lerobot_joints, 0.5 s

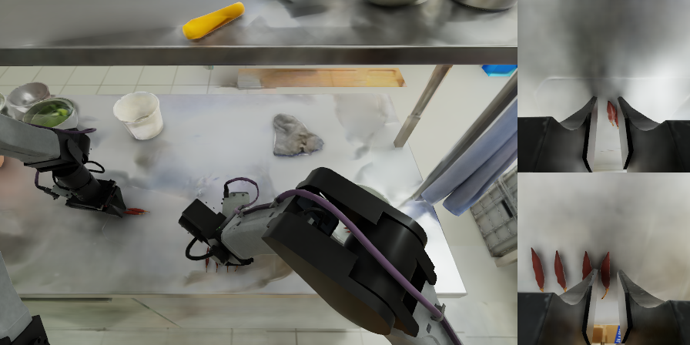R joints 58 136 77 -15 21 51, 261 47 20, 44 2 -90, 6 -100 1, 20. L joints 17 135 75 -30 0 -66, 360 379 15, 0 0 -100, 99 -12 0, 21. Camera 23 -28 700, 58 4 -82, 7 -100 -1
{"right_j1.pos": 57.6, "right_j2.pos": 135.7, "right_j3.pos": 77.0, "right_j4.pos": -15.4, "right_j5.pos": 21.4, "right_j6.pos": 50.9, "right_grip.pos": 23, "left_j1.pos": 17.2, "left_j2.pos": 134.7, "left_j3.pos": 74.9, "left_j4.pos": -30.0, "left_j5.pos": -0.2, "left_j6.pos": -66.0, "left_grip.pos": 24}

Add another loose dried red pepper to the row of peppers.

{"right_j1.pos": 57.6, "right_j2.pos": 135.7, "right_j3.pos": 77.0, "right_j4.pos": -15.4, "right_j5.pos": 21.4, "right_j6.pos": 50.9, "right_grip.pos": 24, "left_j1.pos": 14.9, "left_j2.pos": 133.9, "left_j3.pos": 73.7, "left_j4.pos": -30.7, "left_j5.pos": -0.1, "left_j6.pos": -69.2, "left_grip.pos": 25}
